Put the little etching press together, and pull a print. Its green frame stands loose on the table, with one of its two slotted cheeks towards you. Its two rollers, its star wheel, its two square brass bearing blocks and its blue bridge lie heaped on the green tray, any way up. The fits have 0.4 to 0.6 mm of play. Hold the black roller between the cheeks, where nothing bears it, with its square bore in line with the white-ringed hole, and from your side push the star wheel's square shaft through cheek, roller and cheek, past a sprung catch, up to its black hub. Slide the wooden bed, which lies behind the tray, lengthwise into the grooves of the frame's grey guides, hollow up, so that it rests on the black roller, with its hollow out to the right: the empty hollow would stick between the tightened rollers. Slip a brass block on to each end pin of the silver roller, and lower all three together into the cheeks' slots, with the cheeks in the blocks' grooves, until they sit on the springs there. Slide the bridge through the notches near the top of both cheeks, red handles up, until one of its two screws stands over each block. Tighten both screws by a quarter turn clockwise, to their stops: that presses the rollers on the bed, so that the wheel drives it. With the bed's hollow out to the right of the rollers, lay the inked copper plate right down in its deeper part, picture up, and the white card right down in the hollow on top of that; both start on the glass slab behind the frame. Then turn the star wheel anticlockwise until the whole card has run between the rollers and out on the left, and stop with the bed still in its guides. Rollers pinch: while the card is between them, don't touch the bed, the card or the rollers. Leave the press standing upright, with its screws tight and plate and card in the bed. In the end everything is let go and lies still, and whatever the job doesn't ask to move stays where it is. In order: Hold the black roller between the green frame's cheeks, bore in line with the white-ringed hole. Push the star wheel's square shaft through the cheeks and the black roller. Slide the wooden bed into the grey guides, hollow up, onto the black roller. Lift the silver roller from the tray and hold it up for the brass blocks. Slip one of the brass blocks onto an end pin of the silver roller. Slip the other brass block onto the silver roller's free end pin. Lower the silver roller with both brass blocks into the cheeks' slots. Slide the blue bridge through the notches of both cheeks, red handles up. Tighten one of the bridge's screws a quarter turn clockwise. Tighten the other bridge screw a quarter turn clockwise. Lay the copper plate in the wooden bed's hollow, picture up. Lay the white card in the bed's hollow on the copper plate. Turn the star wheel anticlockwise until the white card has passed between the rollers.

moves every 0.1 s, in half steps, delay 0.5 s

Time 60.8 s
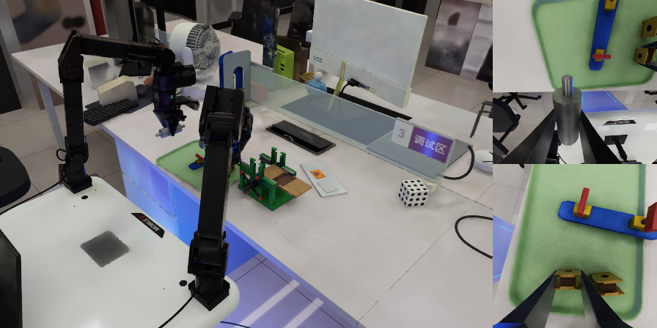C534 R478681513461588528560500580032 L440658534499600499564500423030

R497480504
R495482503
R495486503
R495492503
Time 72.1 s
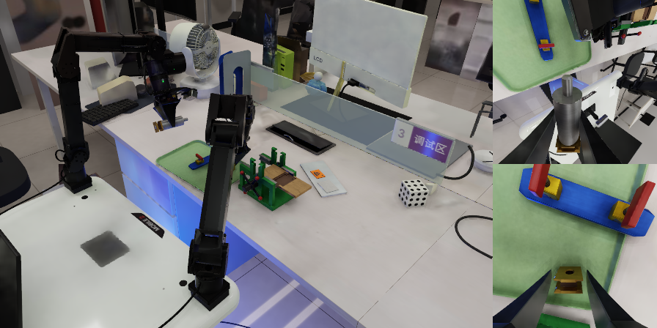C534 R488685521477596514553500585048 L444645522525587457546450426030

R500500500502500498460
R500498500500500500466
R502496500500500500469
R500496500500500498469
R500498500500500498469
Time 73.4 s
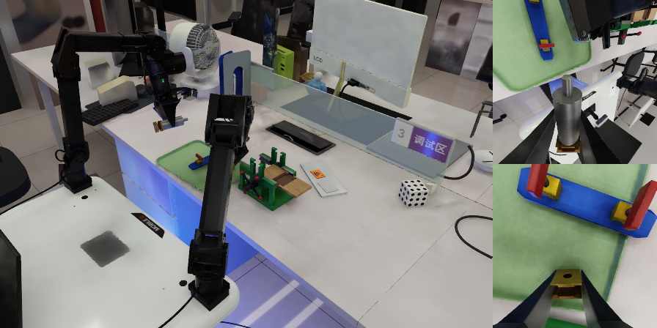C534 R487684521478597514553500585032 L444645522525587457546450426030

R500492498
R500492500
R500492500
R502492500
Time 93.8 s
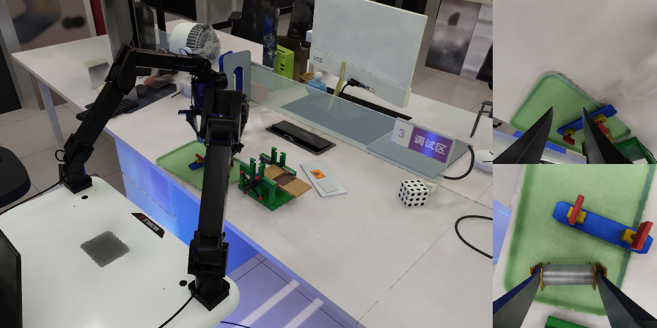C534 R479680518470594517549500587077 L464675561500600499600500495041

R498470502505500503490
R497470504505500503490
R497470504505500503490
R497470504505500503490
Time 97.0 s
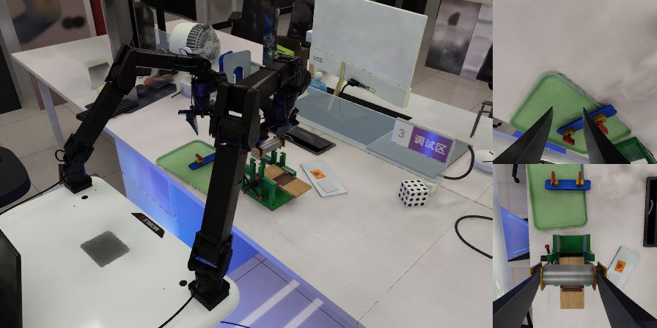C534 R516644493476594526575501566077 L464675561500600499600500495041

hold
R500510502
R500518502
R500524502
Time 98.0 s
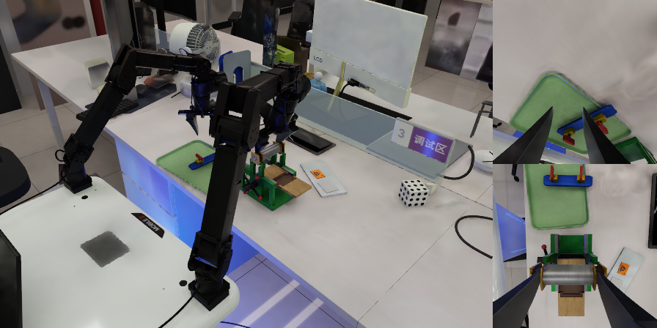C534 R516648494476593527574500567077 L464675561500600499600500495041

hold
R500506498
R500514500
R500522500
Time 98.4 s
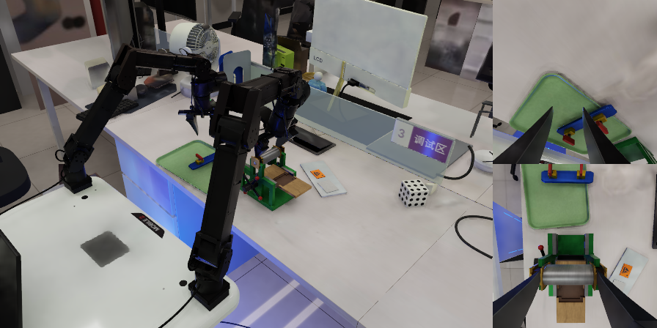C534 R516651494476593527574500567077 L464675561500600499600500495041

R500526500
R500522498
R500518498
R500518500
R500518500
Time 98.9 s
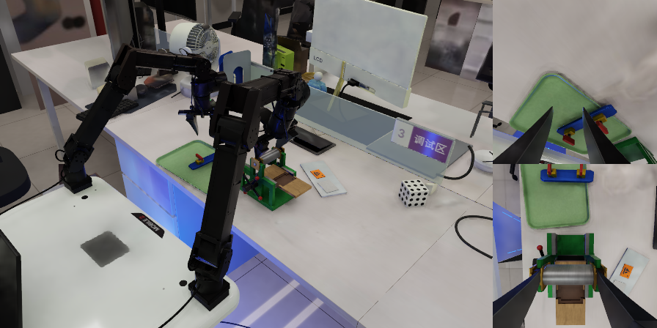C534 R516653494476593527574500567077 L464675561500600499600500495041

R500516500
R500518500
R500518500
R500516500
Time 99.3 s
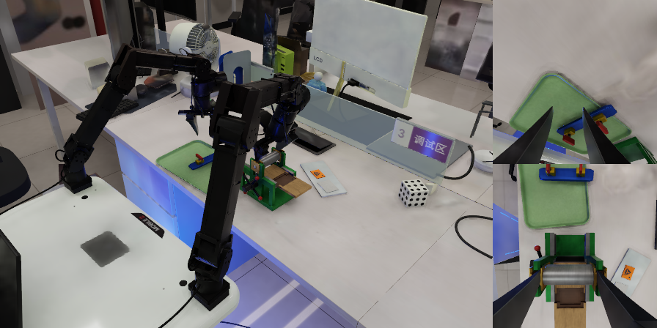C534 R516654494476593529575499567077 L464675561500600499600500495041

R500516500
R500516500
R500516500
R500516500
R500516500
R500516500
R500516500
R500516500496500499514 L491500513500496500500
R500516500496500499506 L483500523500492500500
R500516500 L466500546500486500500
R496514497 L456500558500480500500
R499500496 L459500551500482500500
R500486492 L470500537500488500500
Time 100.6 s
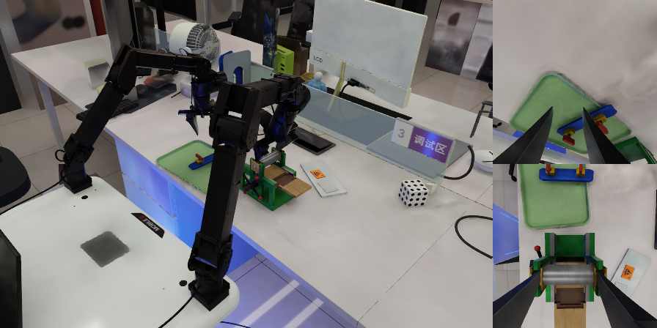C534 R516654494476593529575499567078 L464675561500600499600500496041

R496468491492506500500 L487498516
R492452488488514500500 L497498505
R465474501478532498468
R440500513469548494468
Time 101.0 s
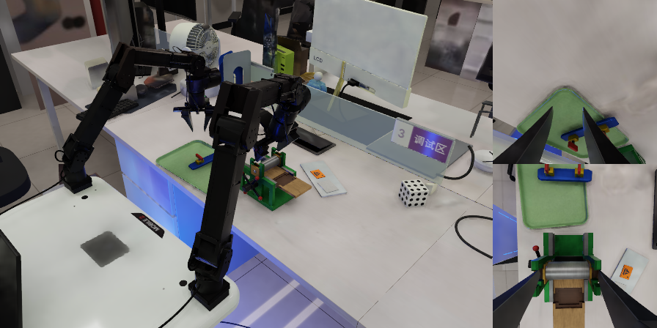C534 R516654494476593529575498567082 L456675572500600499600500507041

R419520527469564490481
R416524532472576486500
R419528539481582482500
R420530541488584479500
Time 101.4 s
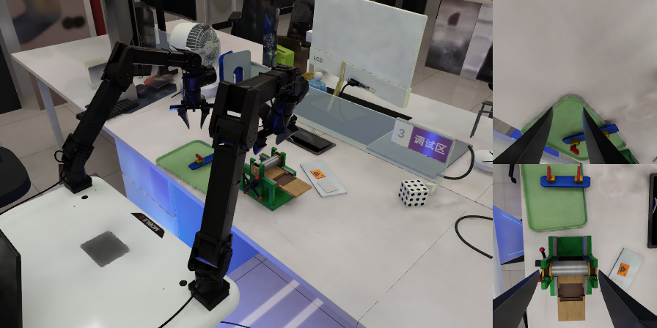C534 R513647495479594527579501562070 L455674574500600500600500509041

R422530542498584477500
R424532542505584475500
R426536544515582476500
R428538545523580476500
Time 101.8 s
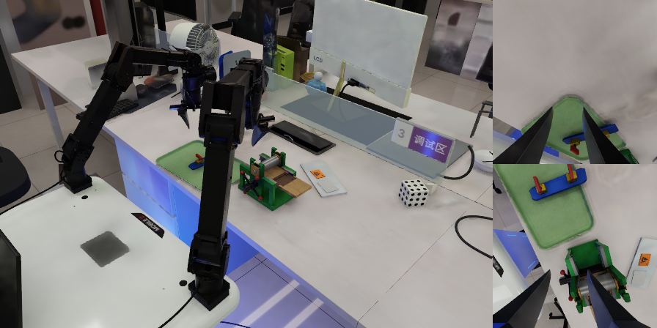C534 R494652502493599516596502528051 L455674574500600500600500509041

R427538547533578480500
R429538549538576481500
R436538546542570486500
R444538544545564489500
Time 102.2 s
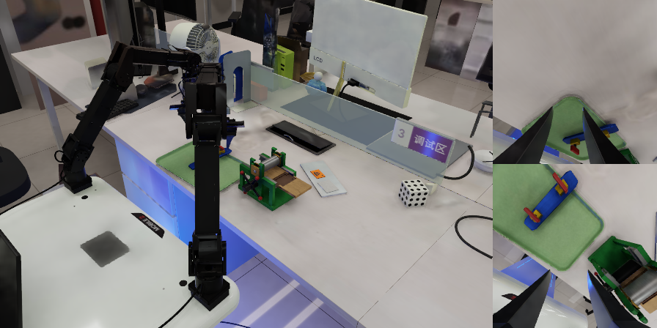C534 R475659510513598515598490482051 L455674574500600499600500509041

R464532538540550492500
R477528534534540493500
R503520527522526492500
R520516520512514492500
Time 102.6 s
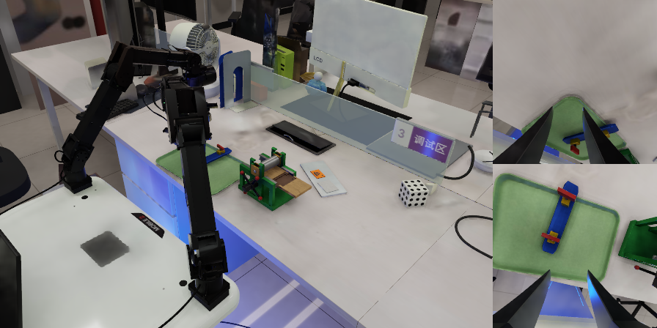C534 R458668518530592524581489442051 L455674574500600499600500509041

R526502513508508491500
R523498507504506491500
R518496504502504492500
R518494502502504492500
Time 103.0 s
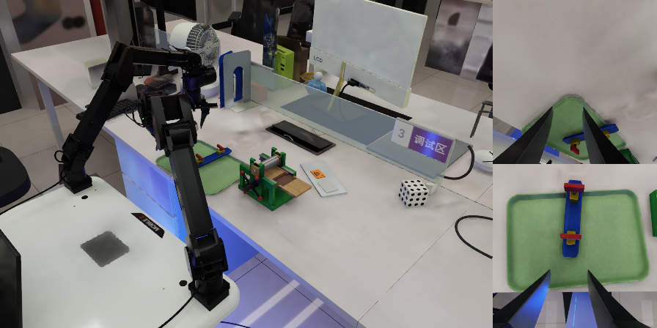C534 R450676523538587532565500424051 L455674574500600499600500509041

R518492502502504492500
R516492501502504492500
R514494501501502494500
R508498500
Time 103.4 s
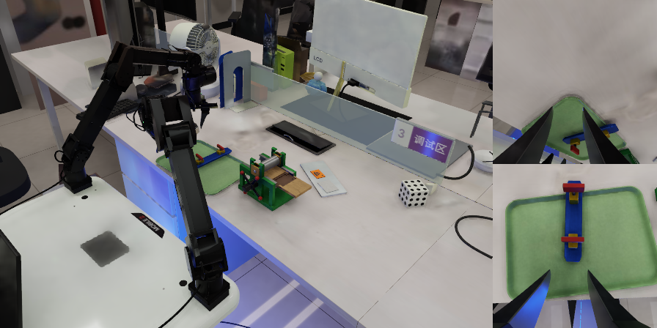C534 R451677524538586533564502423051 L455674574500600499600500509041

R506500499
hold
hold
hold
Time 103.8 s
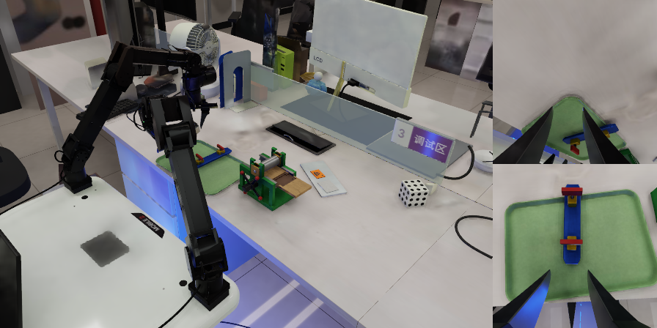C534 R452677525541585534563501422051 L455674574500600499600500509041

hold
R507510507
R514522513
R519534518
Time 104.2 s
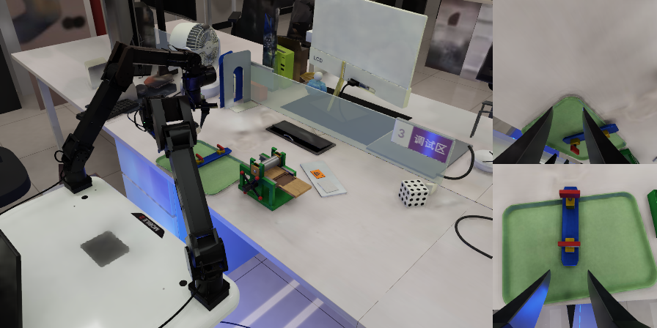C534 R453677524542585533562500422051 L455674574500600499600500509041

R521546518
R513540515
R508530510
R501522506
R499520504
R498516502
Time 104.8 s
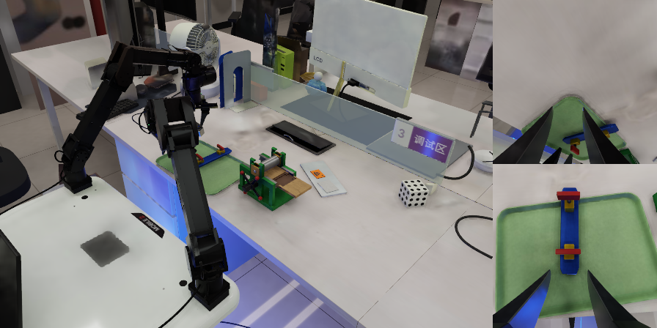C534 R456682527542584534562501422051 L455674574500600499600500509041

R496510499
R496508499
R496506499
R496506499
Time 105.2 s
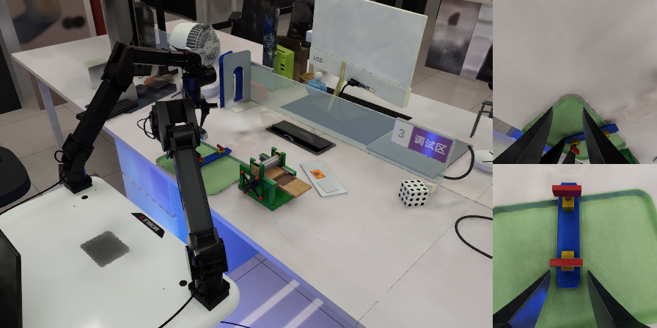C534 R458685529542584534562501422051 L455674574500600499600500509041

R496506499
R496506499500500502460
R498504500500500500460
R498502500500500500463
R498502500500500500467
R498502500500500500467
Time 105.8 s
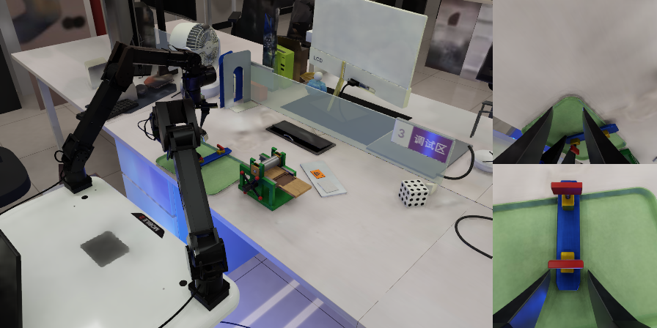C534 R458686529542584534562500422051 L455674574500600499600500509041

R498502500500500500467
hold
hold
R498488500
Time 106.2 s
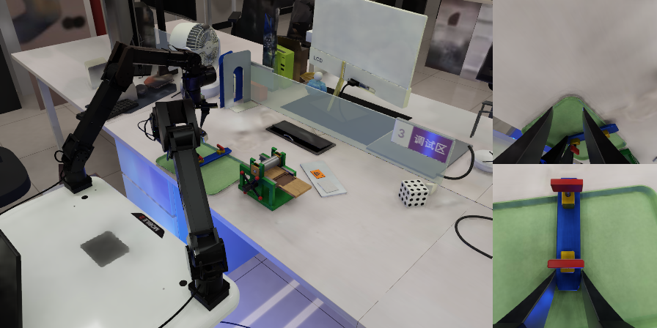C534 R458686529542584534562501422034 L455674574500600499600500509041

R498476500
R500452498
R502428498
R508428502
R507434504507502497490
R507458504505502497490
R508472502
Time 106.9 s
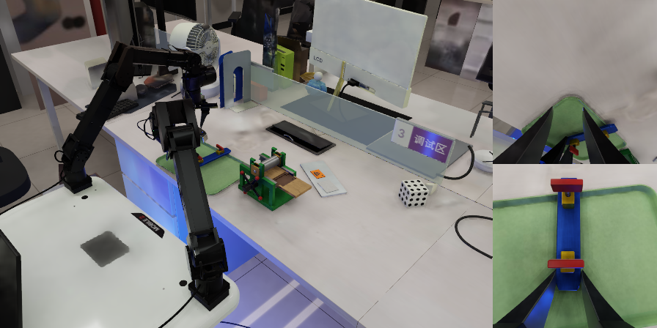C534 R457685528541585532563499422034 L455674574500600499600500509041

R507476504505502497490
R507478504507502497490
R507478505507502497490
R507478505507502497490
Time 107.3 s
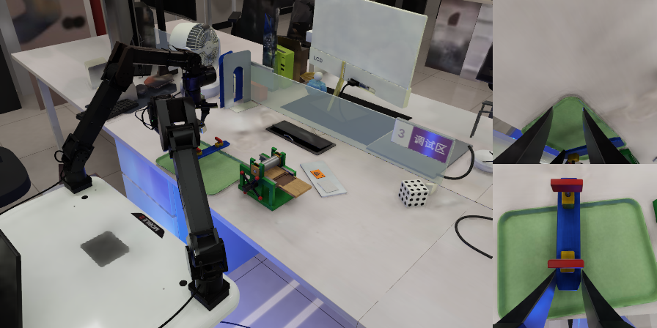C534 R457677528541586532563499423034 L455674574500600499600500509041

R507478505507502497490
R507484505
R505492503
hold
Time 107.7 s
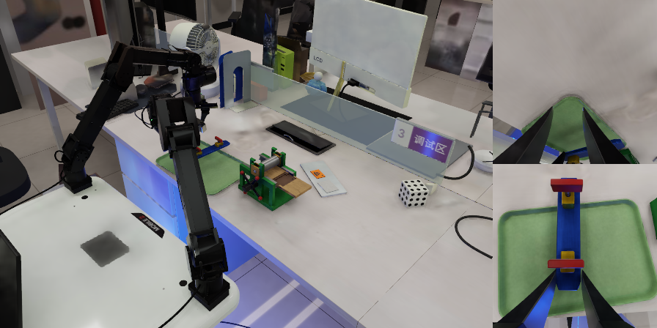C534 R457677528541586532563499423034 L455674574500600499600500509041

hold
hold
hold
hold
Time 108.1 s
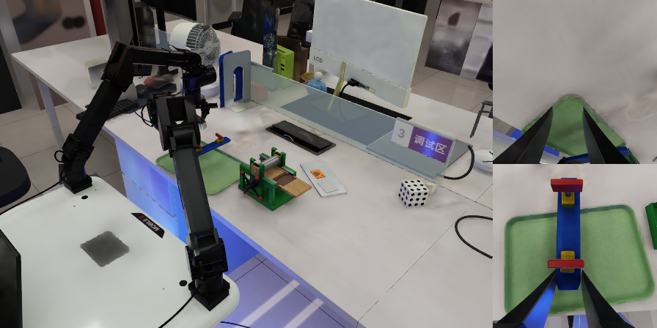C534 R458675528542584534563500422034 L455674574500600499600500509041

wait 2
R498488491
R493476482
R495462442
R498456406498498502490
R506458377
R512464368499498504490
R520474357
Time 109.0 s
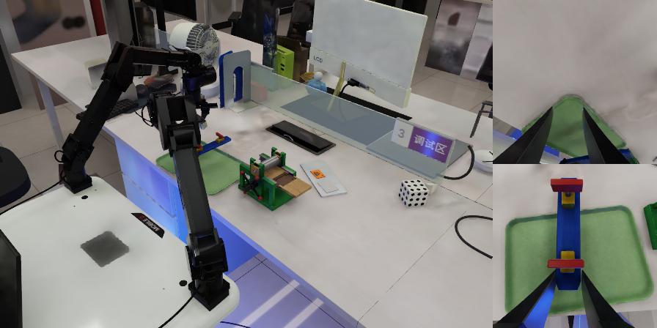C534 R458672527542584534562501422034 L455674574500600499600500509041

R524480358497498504490
R527484356
R529488355497498504490
R536492362495496503490
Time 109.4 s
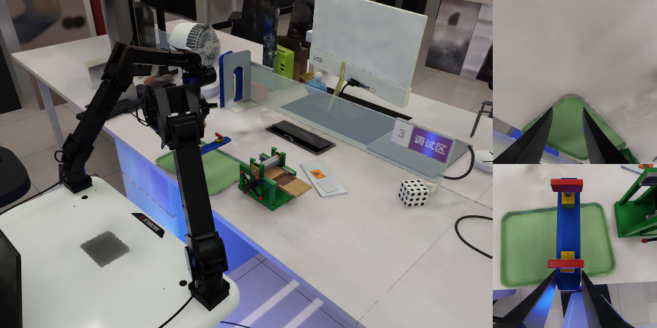C534 R460664505541585534563500423034 L455674574500600499600500509041

R540494371493496503490
R544498403491496502490
R547500430489494502490
R534504472489494502490
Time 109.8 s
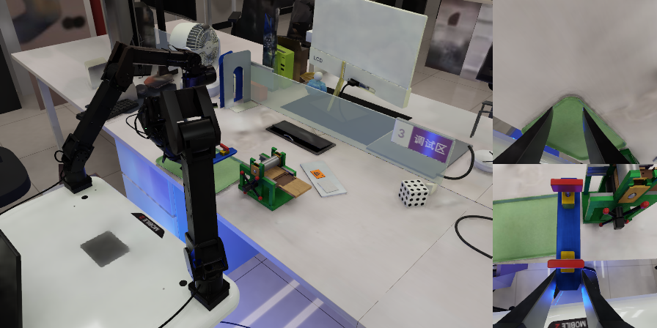C534 R465658477539585535564502424034 L455674574500600499600500509041

R523508498492494500490
R507512505491496502490
R498510502493496503490
R492508498493496503490
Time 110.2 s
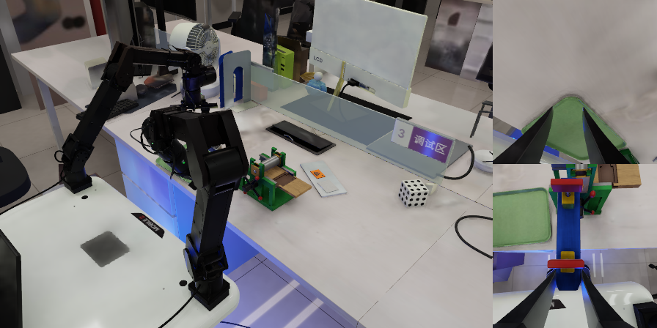C534 R475655459537586536565503424034 L455674574500600499600500509041

R492508498496496501490
R492508498496496501490
R492508498496498501490
R494506499
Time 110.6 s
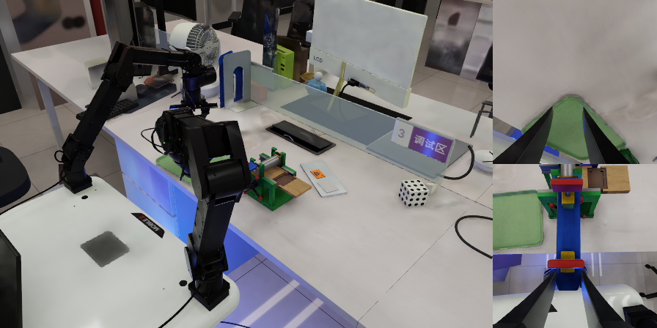C534 R479655458537586534566502424034 L455674574500600499600500509041

R496504499
hold
hold
hold
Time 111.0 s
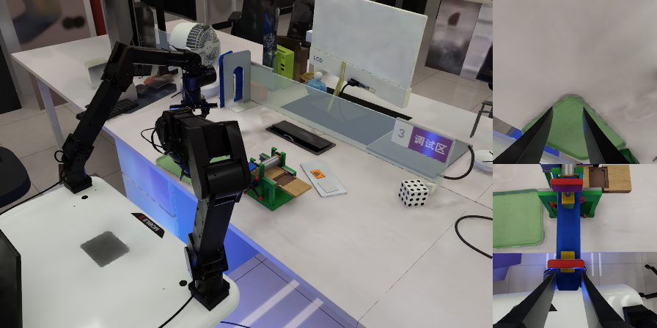C534 R478656458537586534566501425034 L455674574500600499600500509041

R504500503
R507500505498500500490
R510500510
R512500513
R513498515
R513498517
R513498517
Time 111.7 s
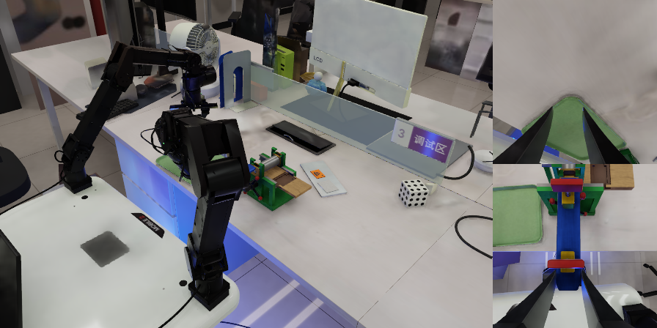C534 R478657458537587533566500425034 L455674574500600499600500509041

R513498517
R515500519
R511500515
R507498507
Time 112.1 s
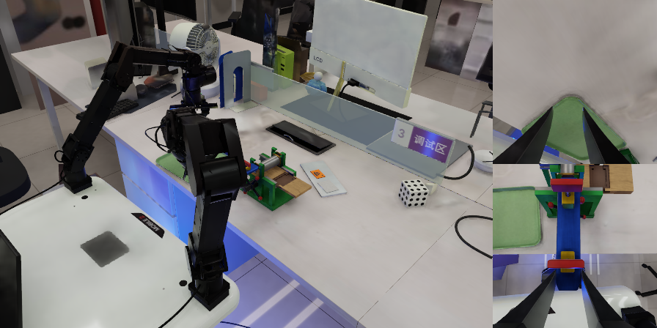C534 R481657460537587532566499425034 L455674574500600499600500509041

R501498504
hold
hold
hold
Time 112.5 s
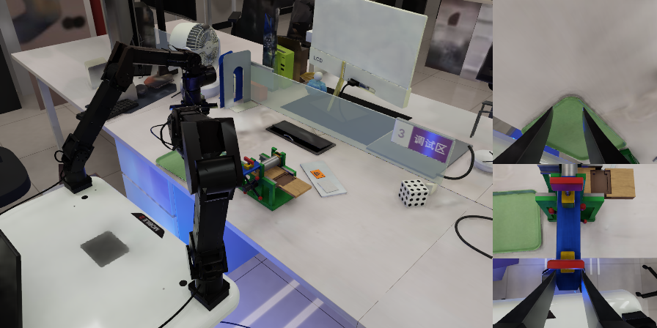C534 R483657463536587532567500425034 L455674574500600499600500509041

hold
R510498510
R517498516498500502490
R527498528
R535500531
R538500536
R538500536
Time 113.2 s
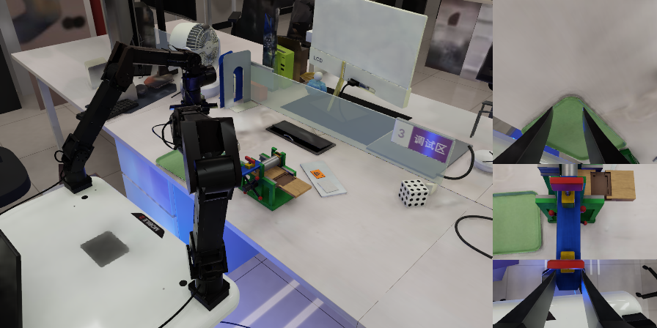C534 R483657463536587532567500425034 L455674574500600499600500509041

R533500531
R527498526
R522498521
R518500520
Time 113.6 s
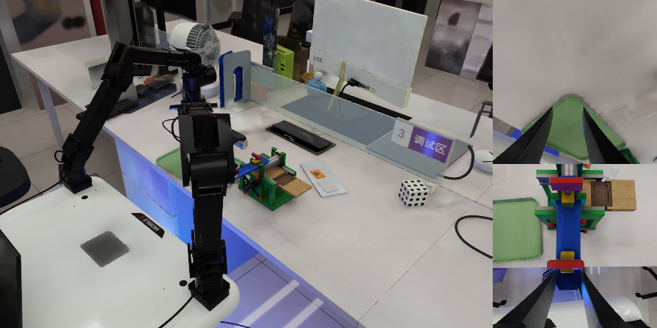C534 R490656469536588531566500425034 L455674574500600499600500509041

R515500517
R515500517
R513500515
R511500515
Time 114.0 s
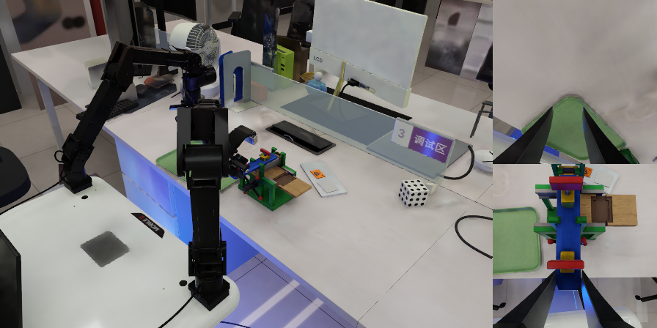C534 R495656474536588531566499425034 L455674574500600499600500509041

R506500509
R501500504
hold
hold
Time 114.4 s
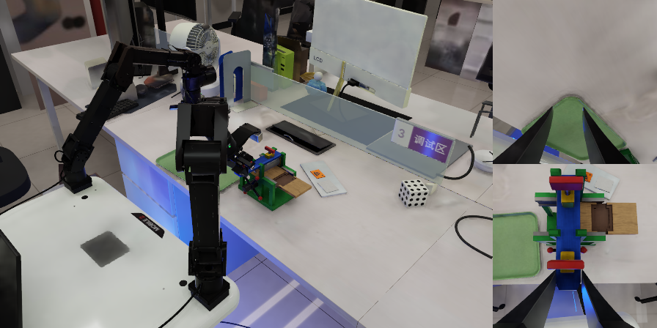C534 R498656477536588531567499425034 L455674574500600499600500509041

hold
hold
hold
hold
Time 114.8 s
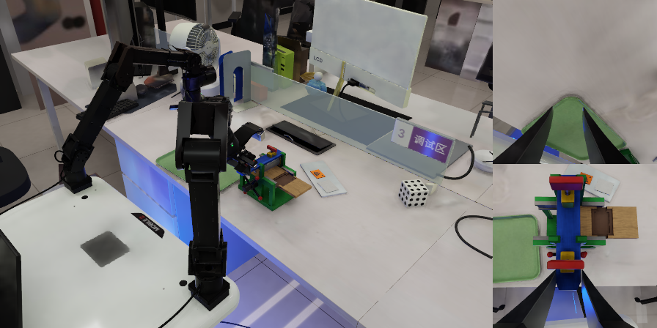C534 R499656477536588531567499425034 L455674574500600499600500509041

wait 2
R507500507
R514500513
R520500520
R522498523
R520498520
R517500518502500502490
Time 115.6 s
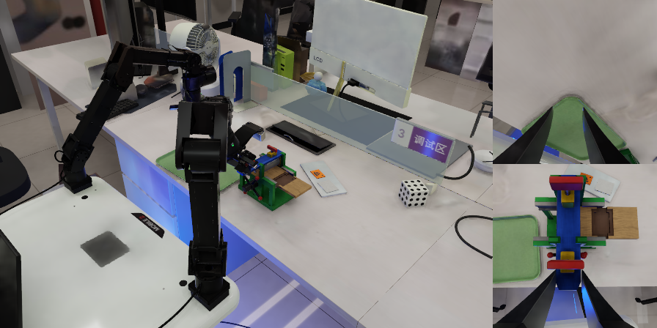C534 R500656478535588531567500425034 L455674574500600499600500509041

R510500510
R503500505
hold
hold
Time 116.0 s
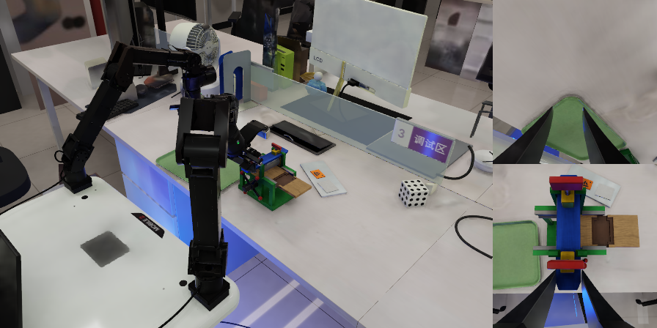C534 R504656481535588531567500425034 L455674574500600499600500509041

R498500502500500500514
R500500502500500500512
R500500500500500500510
hold
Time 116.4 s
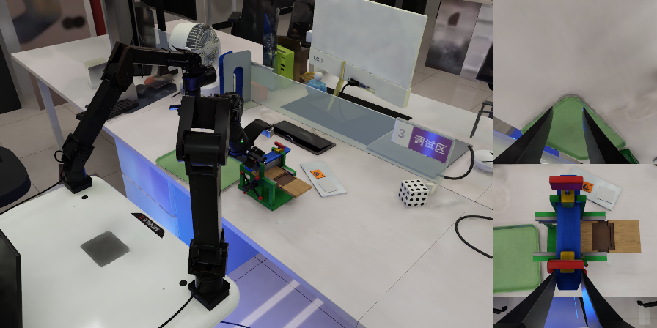C534 R505656483535588532566501425034 L455674574500600499600500509041

hold
hold
R497496495
R495492493
R490468490496494501500
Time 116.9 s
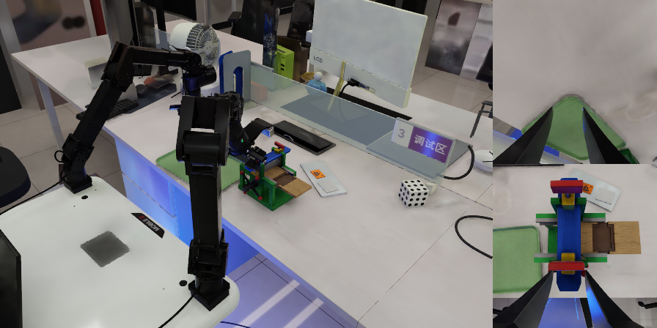C534 R505656483535588533566502425044 L455674574500600499600500509041

R486446487494490501500
R500448498485470501479
R515464505475452503479
R526478515470438506488
R525482517472430509500
R525484519476426509500
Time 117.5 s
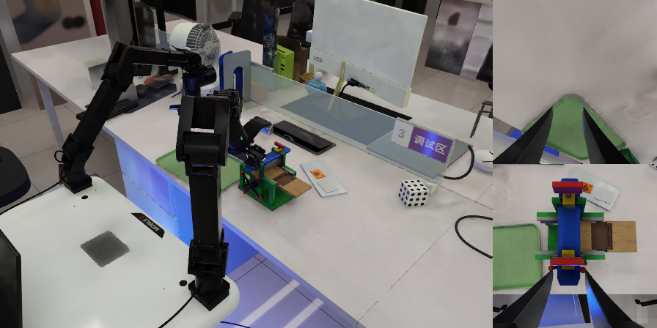C534 R504651482534588532568500427044 L455674574500600499600500509041

R525486519480424510500
R524490521485422511500
R522492521491420515500
R522496521497420516500
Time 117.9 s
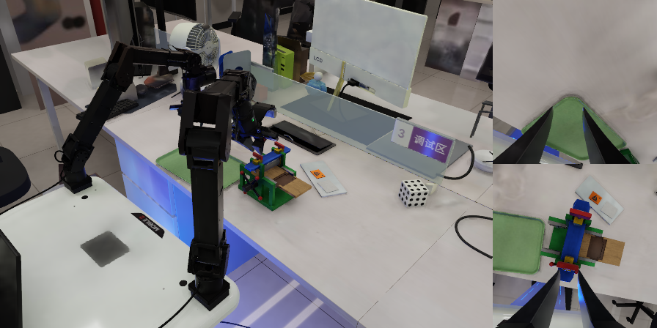C534 R510644485522593528588493452024 L455674574500600499600500509041

R522498523503420515500
R522502523509422514500
R522504525516424513500
R518506522520432512500
